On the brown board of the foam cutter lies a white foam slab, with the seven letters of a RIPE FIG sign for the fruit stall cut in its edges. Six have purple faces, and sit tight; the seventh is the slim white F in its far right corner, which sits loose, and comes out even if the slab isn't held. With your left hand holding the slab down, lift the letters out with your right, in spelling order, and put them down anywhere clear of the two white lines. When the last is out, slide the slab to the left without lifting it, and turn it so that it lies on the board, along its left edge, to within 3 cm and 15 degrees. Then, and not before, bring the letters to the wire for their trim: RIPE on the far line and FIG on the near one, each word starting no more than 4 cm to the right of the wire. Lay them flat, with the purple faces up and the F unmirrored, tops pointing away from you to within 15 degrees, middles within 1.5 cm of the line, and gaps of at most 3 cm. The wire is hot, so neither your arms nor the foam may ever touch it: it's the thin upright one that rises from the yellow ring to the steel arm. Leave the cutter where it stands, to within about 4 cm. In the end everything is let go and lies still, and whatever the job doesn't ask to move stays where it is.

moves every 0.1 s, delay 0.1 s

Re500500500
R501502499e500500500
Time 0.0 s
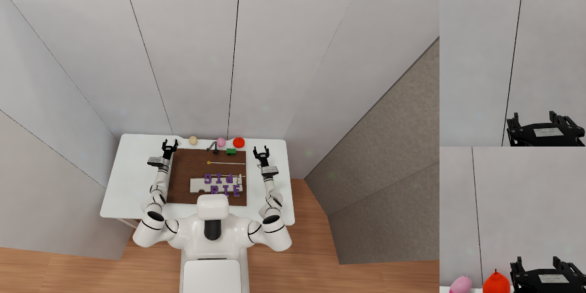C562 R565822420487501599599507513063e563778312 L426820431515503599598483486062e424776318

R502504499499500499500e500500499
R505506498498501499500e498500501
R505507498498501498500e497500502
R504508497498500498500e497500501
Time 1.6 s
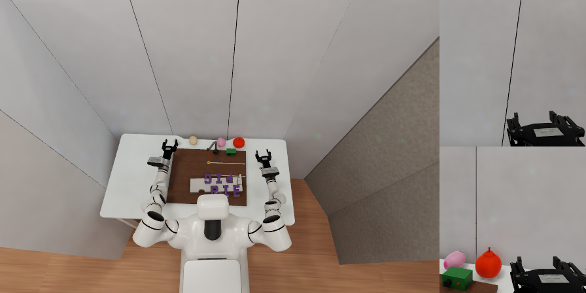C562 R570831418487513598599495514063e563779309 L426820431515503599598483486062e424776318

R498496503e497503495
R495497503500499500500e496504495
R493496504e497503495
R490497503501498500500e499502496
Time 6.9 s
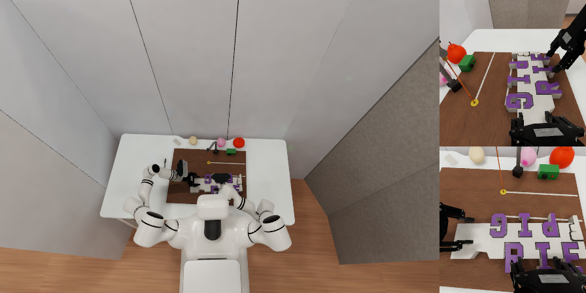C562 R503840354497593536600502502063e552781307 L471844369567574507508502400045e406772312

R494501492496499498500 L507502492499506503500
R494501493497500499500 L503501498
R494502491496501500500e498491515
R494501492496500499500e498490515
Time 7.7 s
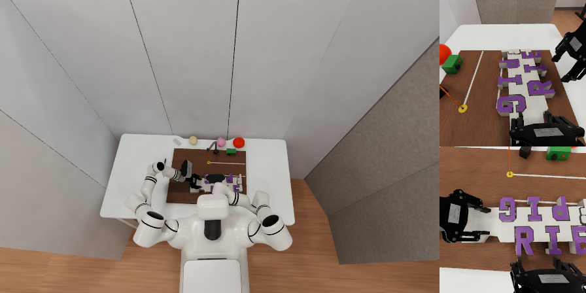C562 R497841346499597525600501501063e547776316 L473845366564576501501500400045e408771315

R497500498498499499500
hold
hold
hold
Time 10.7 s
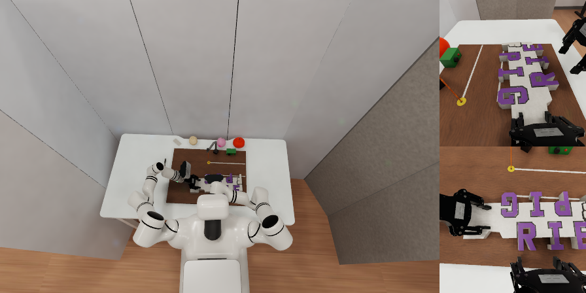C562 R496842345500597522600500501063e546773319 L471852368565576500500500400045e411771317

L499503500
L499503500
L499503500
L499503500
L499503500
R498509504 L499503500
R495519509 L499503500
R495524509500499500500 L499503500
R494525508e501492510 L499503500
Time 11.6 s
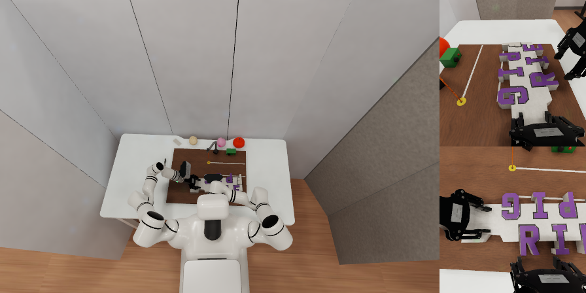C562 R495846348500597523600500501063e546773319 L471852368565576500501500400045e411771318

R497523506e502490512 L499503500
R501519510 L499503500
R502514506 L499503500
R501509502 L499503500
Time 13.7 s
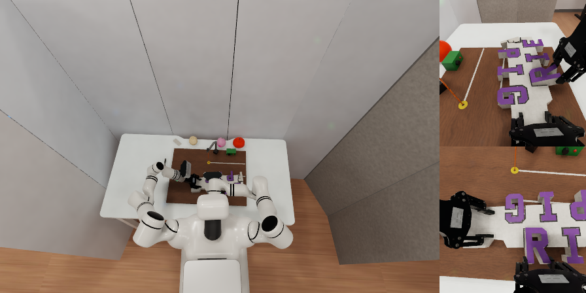C562 R495847351500597522600499502042e547763329 L472850368566575501501500400045e411771318

R497498500 L494508498
R497498500 L494508498
R497498500 L494508498
R497499500 L494508498
R497499500 L494508498
R497499500 L494508498
R497502500 L494508498
R498504500 L494508498
R498507500 L494508498
R498508500e498494505 L494508498
R498508499e498492506 L495507497
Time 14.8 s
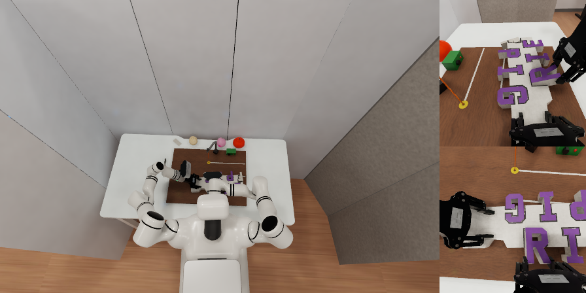C562 R494848351500597523600500502042e547763329 L472850368566575501501501400045e411771318

R499507501 L495506497
R500507500 L496506498
R501507500 L497505497
R501505500e498496503 L497504497
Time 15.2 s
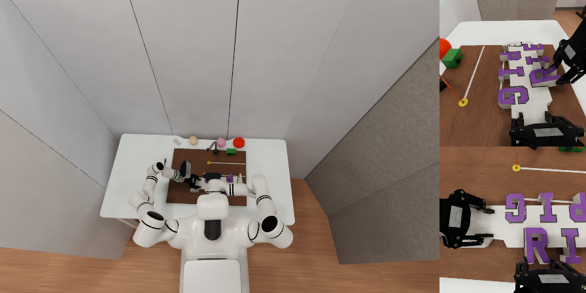C562 R494850351499597523600500502042e547761331 L471851368565576501501501400045e411771318

R502505500e498495503 L498503498
R502503500 L498503498
R502503500 L498503498
R502503500 L498503498
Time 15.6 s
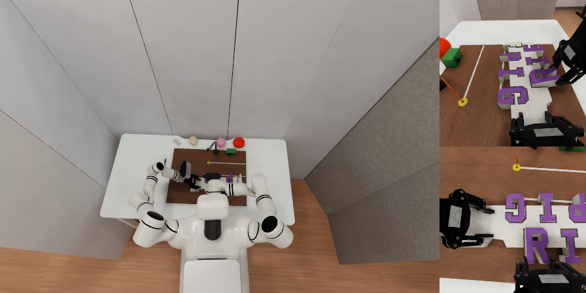C562 R493850351499597523600500503042e546760331 L471852368565576501501501400045e411771318

R502503500 L498503498
R502503500 L498503498
R502503500 L498503498
R503503500 L498504498
R504502500 L498506498
R504502500 L498506498
R504503499 L498506498
R503503499 L498506498
R503503499e499497502 L498506498
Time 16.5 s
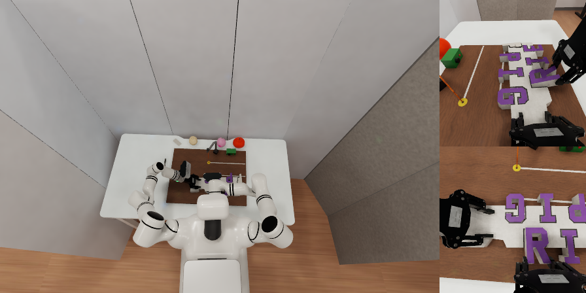C562 R494850351499597523600501503042e547760332 L471852368565576501501500400045e411771318

R504503499 L498506498
R504503500 L498506498
R503503499 L498506498
R503503499 L498506498
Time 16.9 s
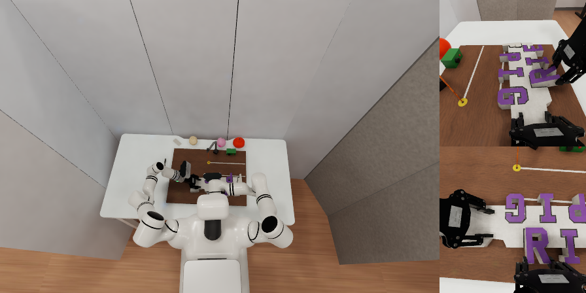C562 R494850351499597523600501503042e547759332 L471852368565576501501500400045e411771318

R504502499 L498506498
R505501498 L498506498
R505498498 L498506498
R500500500500500500490 L498506498
R500500500 L498506498
L498506498
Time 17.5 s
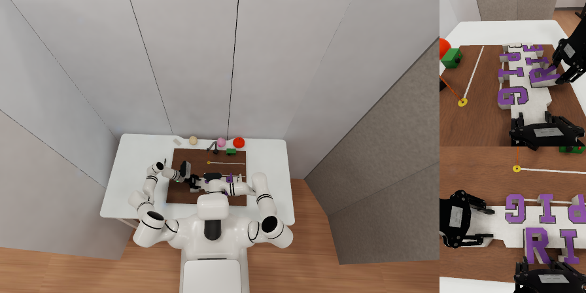C562 R494850351498597523600501503042e547759332 L471852368565576501501500400045e411771318

L498506498
R501498499 L498506498
R502495499 L498506498
R502493499 L498506498
R502494499 L498506498
R503496499e500490506 L498506498
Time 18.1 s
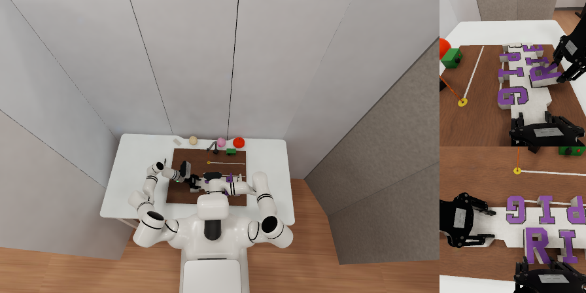C562 R493848351498597523600502503042e548758333 L471852368565576501501500400045e411771318

R503495499e499489507 L498506498
R505494500 L498506498
R506495500 L498506498
R506496500 L498506498
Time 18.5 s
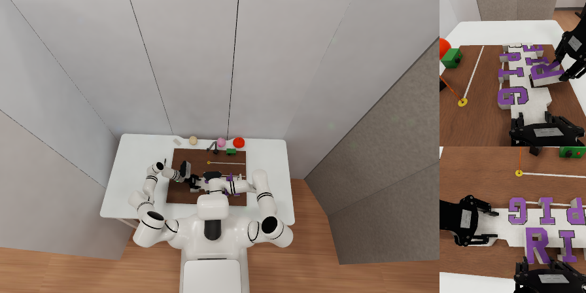C562 R492845351497597523600503504042e547755335 L471852368565576501501500400045e411771318

R506495500 L498506498
R506495499 L498506498
R506498499e500492504 L498506498
R506501499e500494503 L498506498
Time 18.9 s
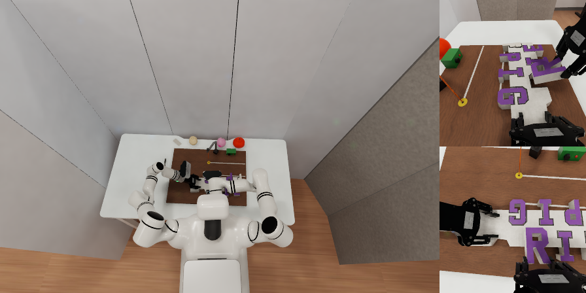C562 R492843351497597523600503503042e547754335 L471852368565576501501500400045e411771318

R506501500 L498506498
R506502500 L498506498
R506502500 L498506498
R506502500 L498506498
R505501500 L498506498
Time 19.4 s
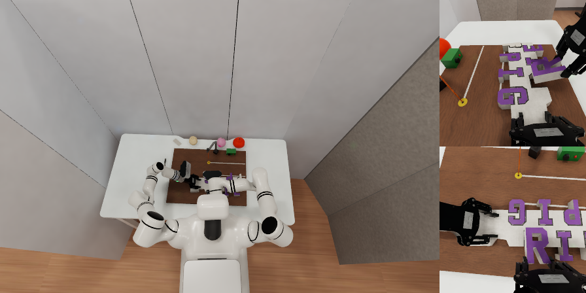C562 R493843351497597523600502504042e547752336 L471852368565576501501500400045e411771318

R504501500 L498506498
R502501500 L498506498
L498506498
L498506498
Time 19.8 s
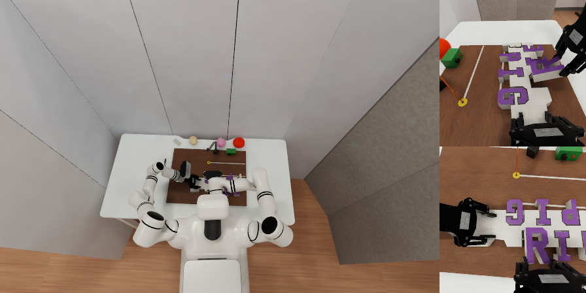C562 R494843351498597523600501503042e548752336 L471852368565576501501500400045e411771318

L498506498
L498506498
R513500501501500500490 L498506498
R526500503502500500490 L498506498
R533499507503502500490 L498506498
R533499508504502500490 L498506498
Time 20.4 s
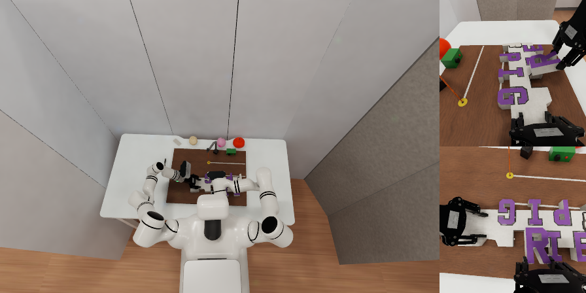C562 R501843352498597525600501503042e553752336 L471852368565576501501500400045e411771318

R533499507503501500490 L498506498
R533499506503501500490 L498506498
R534499507503502500490 L498506498
R534499506503502500490 L498506498
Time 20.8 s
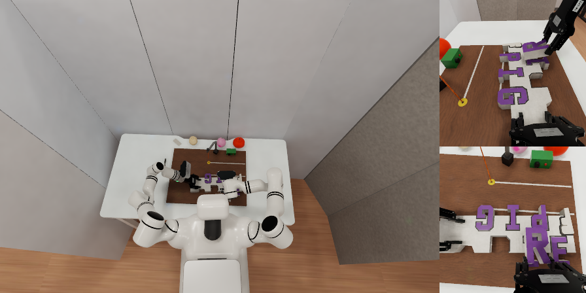C562 R512843354499596529600500502042e564751335 L471852368565576501501500400045e411771318

R535499507503501500490 L498506498
R534499506503501500490 L498506498
R535498507504502500490e532500481 L498506498
R534499506503502500490e532501479 L498506498
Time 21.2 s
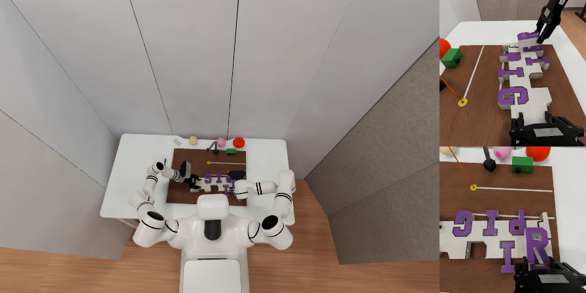C562 R526843357500595532600500501042e577749332 L471852368565576501501500400045e411771318

R535500505503502500490 L498506498
R534499506503502500490 L498506498
R535499505503501500490 L498506498
R535499505503501500490 L498506498
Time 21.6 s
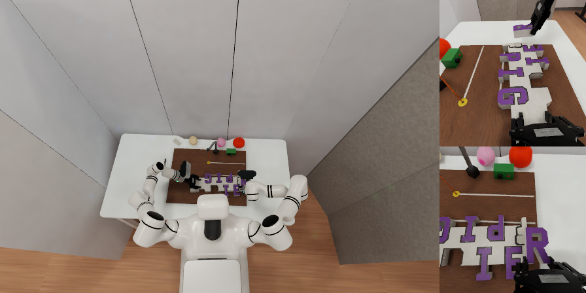C562 R541842360500593537600500499042e590748323 L471852368565576501501500400045e411771318

R536499505503502499490e525494474 L498506498
R535499506503502499490e523495473 L498506498
R524512502503502500490 L498506498
R516523502503502500490 L498506498
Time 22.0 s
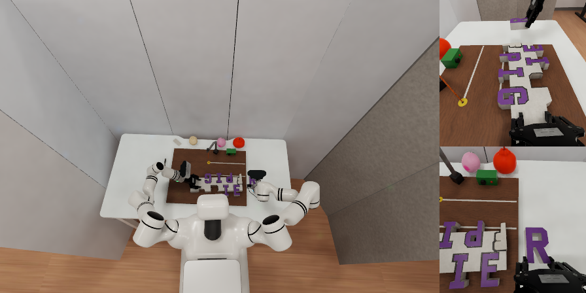C562 R554843363501591541600499498042e599746315 L471852368565576501501500400045e411771318

R505527499502501501490 L498506498
R500524500 L498506498
R498520499501500501490e496521486 L498506498
R497513500e497518487 L498506498
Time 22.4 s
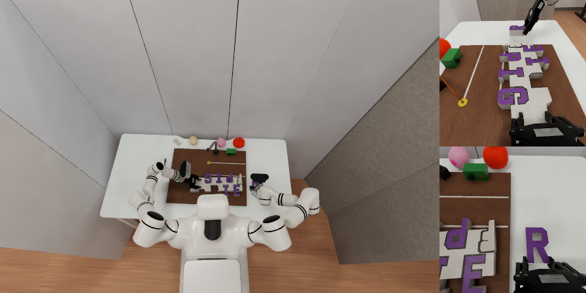C562 R558853364502590544600499496042e600752310 L471852368565576501501500400045e411771318

R497511498 L498506498
R497509500501500501490 L498506498
R498508501 L498506498
R497509499 L498506498
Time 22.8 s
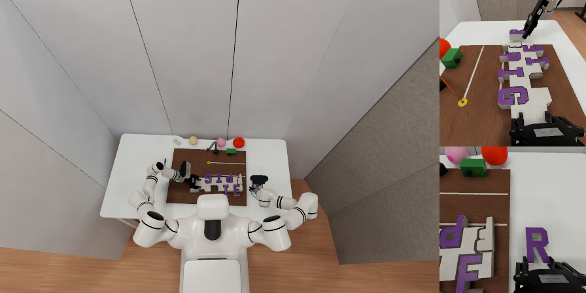C562 R558856364502589545600499496042e599756306 L471852368565576501501500400045e411771318

R497507501 L498506498
R497507500 L498506498
R497507500e496510493 L498506498
R497505500e497509492 L498506498
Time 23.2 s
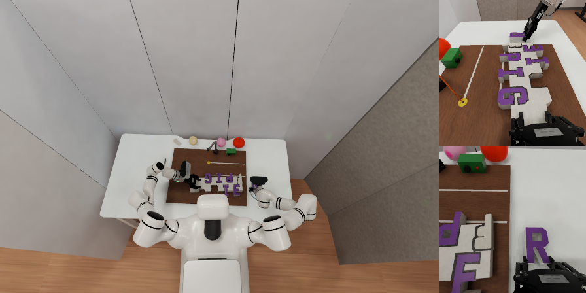C562 R558860363502589545600499496042e598758305 L471852368565576501501500400045e411771318

R497502499501501501514 L498506498
R497501500501500501508 L498506498
R497500500 L498506498
R498500501 L498506498
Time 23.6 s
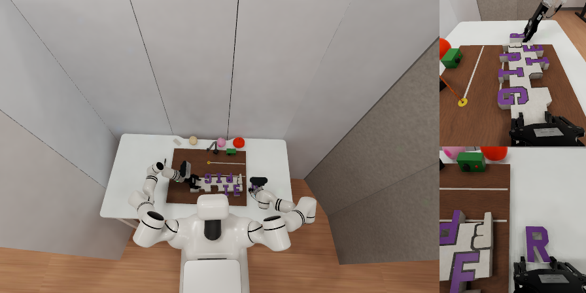C562 R558861363502589545600500496050e598761303 L471852368565576501501500400045e411771318

L498506498
L498506498
L498506498
L498506498
L498506498
L498506498
L498506498
L498506498
L498506498
L498506498
R499481500499500500500 L498506498
R499462500498500500500 L498506498
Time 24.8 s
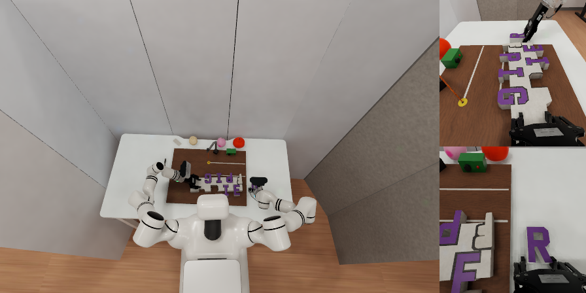C562 R557860363501589545600501496050e598760303 L471852368565576501501500400045e411771318

R491462500498499499500 L498506498
R483473494496498498500 L498506498
R471486491496498500500 L498506498
R466494492497498501500 L498506498
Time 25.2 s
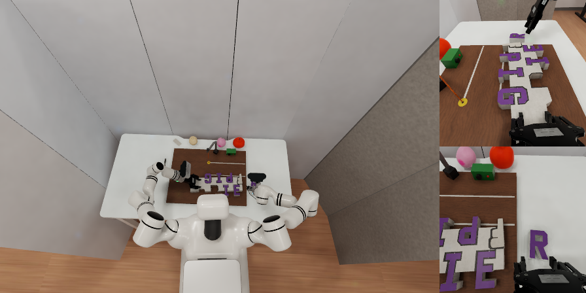C562 R552848361502591541600499497050e598755310 L471852368565576501501500400045e411771318

R463498490496498501500 L498506498
R462498490496498500500 L498506498
R462498490497498500500e472517515 L498506498
R462498490497498501500e471517512 L498506498
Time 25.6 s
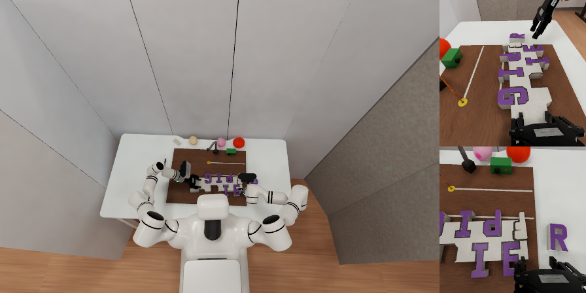C562 R539846357501593536600499499050e589759317 L471852368565576501501500400045e411771318

R463499489496498501500 L498506498
R464499489496498500500 L498506498
R464498489496498500500 L498506498
R463498489496498501500 L498506498
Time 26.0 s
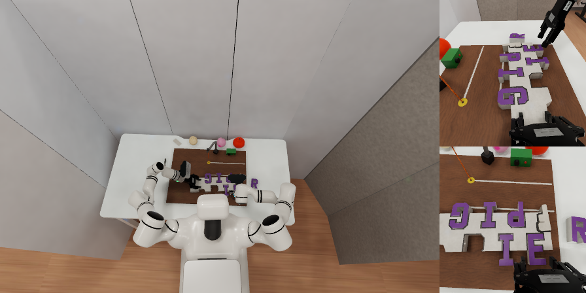C562 R525846352500595532600499500050e577764321 L471852368565576501501500400045e411771318

R468506493497499501500 L498506498
R475513496498499500500 L498506498
R484511498 L498506498
R492511501 L498506498
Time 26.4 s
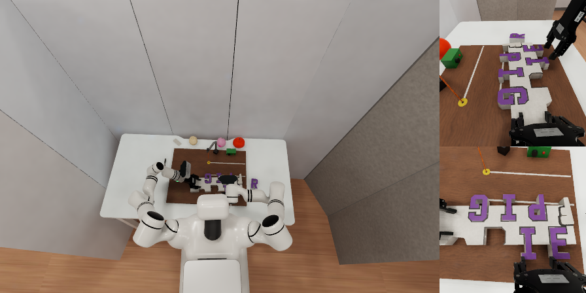C562 R514849350500596528600500501050e567767323 L471852368565576501501500400045e411771318

R498513503 L498506498
R500512502 L498506498
R499510501 L498506498
R499508501 L498506498
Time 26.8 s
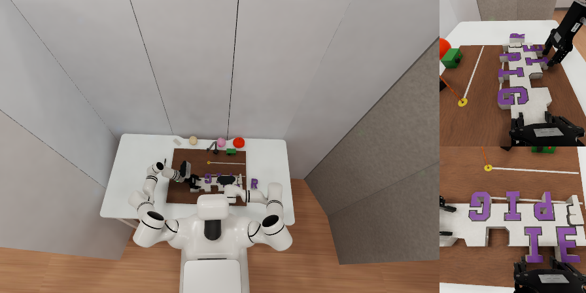C562 R513853351500596528600500502050e565768323 L471852368565576501501500400045e411771318

R500506501 L498506498
R500506501 L498506498
R500507501 L498506498
R500508501 L498506498
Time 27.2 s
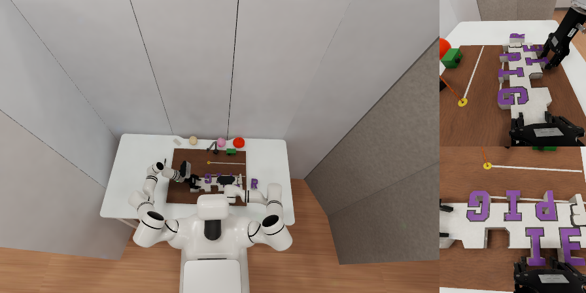C562 R512856352499596528600500502050e565769322 L471852368565576501501500400045e411771318

R500505500 L498506498
R500502499499500500469e500496504 L498506498
R500501499499499500469e500496504 L498506498
R502500501500499499481 L498506498
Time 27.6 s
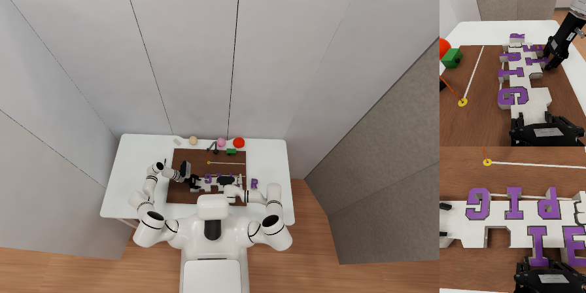C562 R512858351499596527600500502038e565769322 L471852368565576501501500400045e411771318

R502499502501500499490 L498506498
R502499502501500499490 L498506498
R502499502500500500490 L498506498
R502500502 L497506498
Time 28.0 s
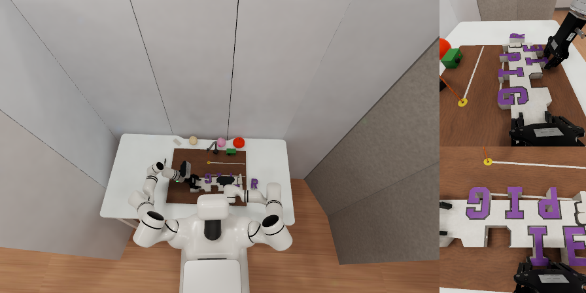C562 R512858351499596527600500503030e565769323 L471852368565576501501500400045e411771318

R502500501 L497506498
L497506498
L497506498
L497506497
L497506497
L497506497
L496506497
L496506497
R500498500 L496506497
R500496500 L496506497
R500494500 L496506497
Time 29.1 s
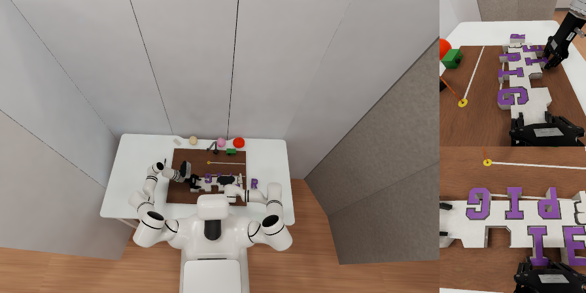C562 R512857352499596527600500503030e565768323 L472852368566575501501501400045e411771318

R500493500 L496506497
R500493500 L496506497
R500493501 L496506497
R500492501 L496506497
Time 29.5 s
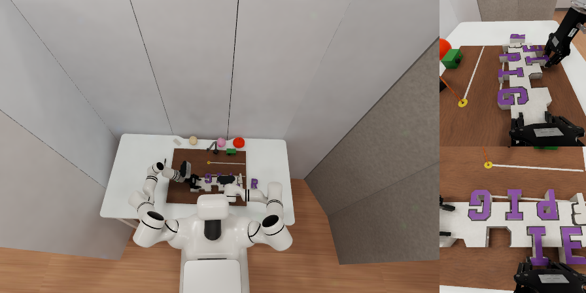C562 R512855351499596527600500503030e565768323 L472852368566575501501501400045e411771318

R500493501 L496506497
R500493501 L496506497
R499492500 L496506497
R499493500e498494506 L496506497
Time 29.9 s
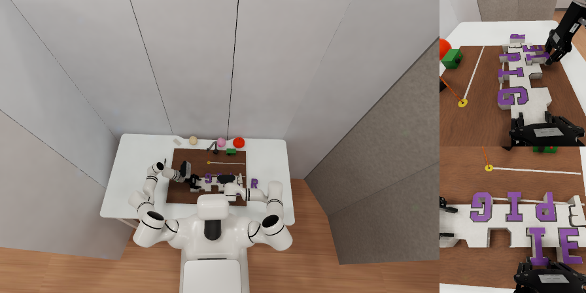C562 R512852352499596527600500502030e566767324 L472852368566575501501501400045e411771318

R499493500e499493506 L496506498
R499492501 L496506498
R499493500 L496506498
R499494499 L495506498
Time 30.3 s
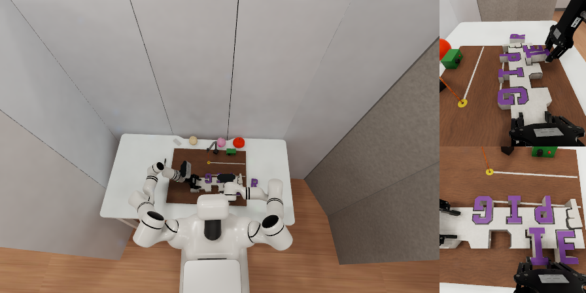C562 R513850352499596527600500502030e566765326 L472852368566575501501500400045e411771318

R498493498 L495506498
R497494497 L496506498
R497497497 L496506498
R496499498 L495506498
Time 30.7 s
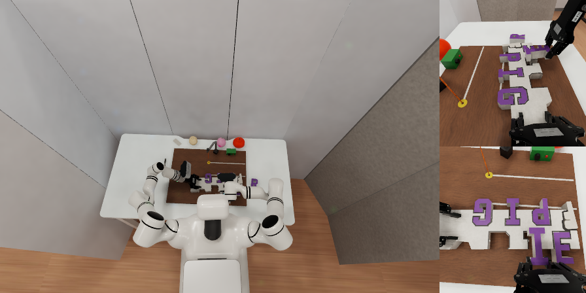C562 R513847352500596528600500502030e566764327 L472852368566575501501501400045e411771318

R496500497 L495506498
R497500497 L496506498
R497500497 L496506498
R497501497 L495506498
R497500498 L495506498
R497500498 L496506498
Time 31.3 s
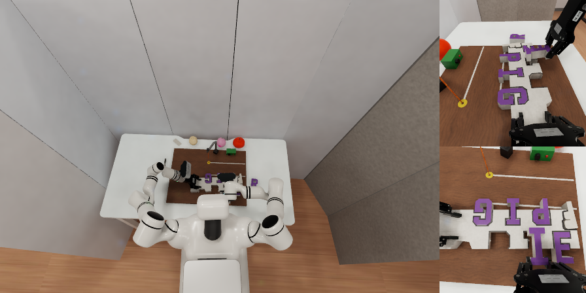C562 R513847352499596527600500502030e566764327 L472852368566575501501501400045e411771318

R498500499 L496506498
R498500499 L495506498
L495506498
L496506498
L496506498
L495506498
R511500508501501500490 L495506498
R522500516 L496506498
R532500522502502499490 L496506498
R534500523502502499490 L495506498
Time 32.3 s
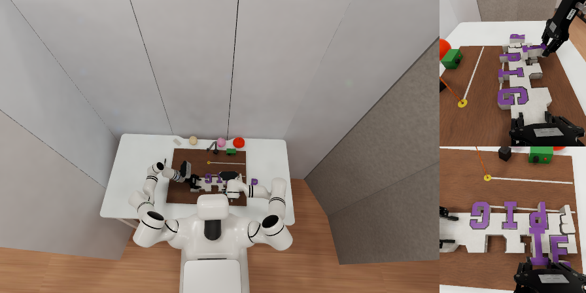C562 R516847356498596528600501503030e570762327 L472852368566575501501501400045e411771318

R534500522502502499490 L495506498
R534500523502503499490 L496506498
R534500522501503499490 L496506498
R534500522 L495506498
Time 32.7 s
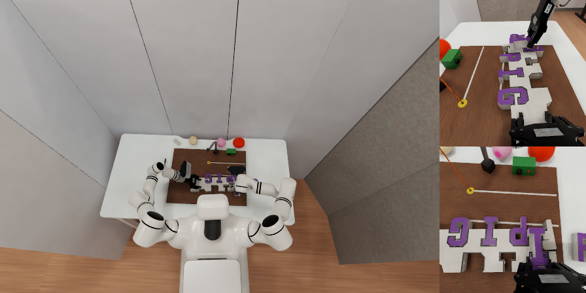C562 R528847365499595530600501501030e579758325 L472852368566575501501501400045e411771318

R534500522502502499490 L495506498
R534499522502503499490 L496506498
R534500521 L496506498
R534499522502502499490 L495506498
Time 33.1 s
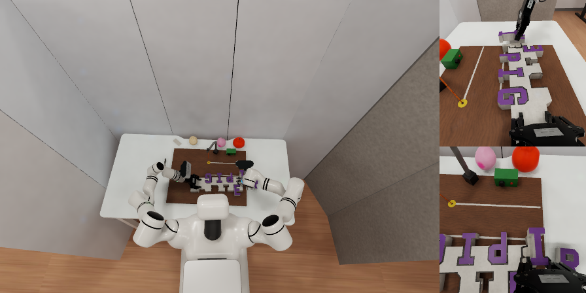C562 R539847374500595532600500500030e585755324 L472852368566575501501501400045e411771318

R534499521502502499490e512496492 L495506498
R534500521502502499490 L496506498
R532504518501503500490 L496506498
R529506517501503500490 L495506498
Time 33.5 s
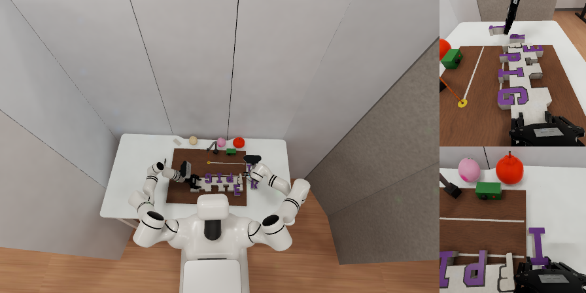C562 R550847383500594534600500499030e589753322 L472852368566575501501501400045e411771318

R519515512 L495506498
R510521504 L496506498
R502522499501501500490 L496506498
R502514499 L495506498
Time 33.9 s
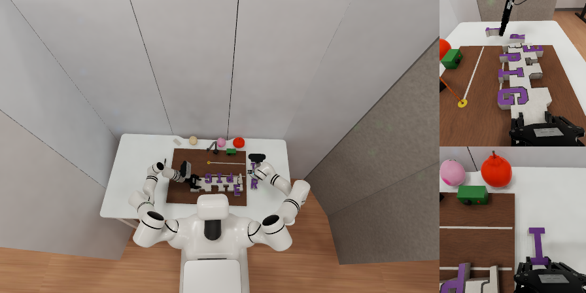C562 R556851388501593536600500497030e590754321 L472852368566575501501501400045e411771318

R501512498 L495506498
R502511500 L496506498
R502511499 L496506498
R502510499 L495506498
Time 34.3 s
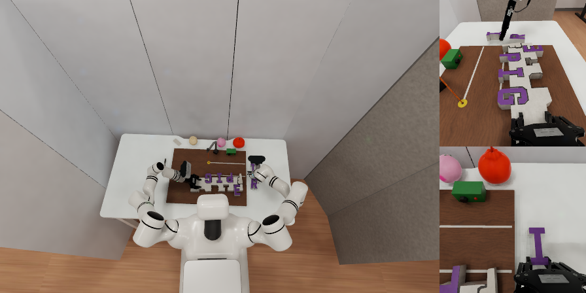C562 R557857388501593537600500496030e588757320 L472852368566575501501501400045e411771318

R502509499 L495506498
R501508499 L496506498
R502508499 L496506498
R502507498 L495506498
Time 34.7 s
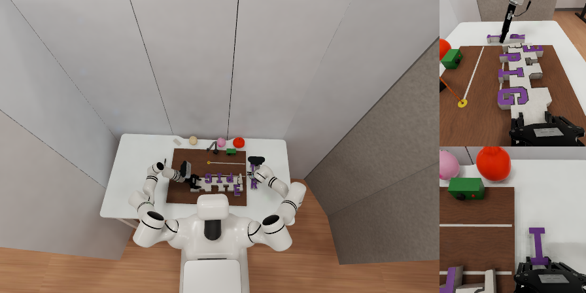C562 R557860389501593537600500496030e587759320 L472852368566575501501501400045e411771318

R502504498500500499514 L495506498
R501502499500500499509 L496506498
R501501499500500500505 L496506498
R502501498 L495506498
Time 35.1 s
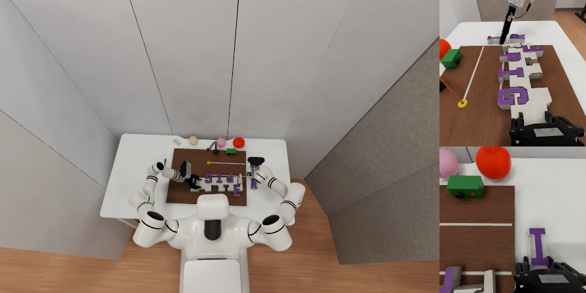C562 R556861388501593537600500496039e586759319 L472852368566575501501501400045e411771318

R503501498 L495506498
R503501499 L496506498
R502500500 L496506498
L495506498
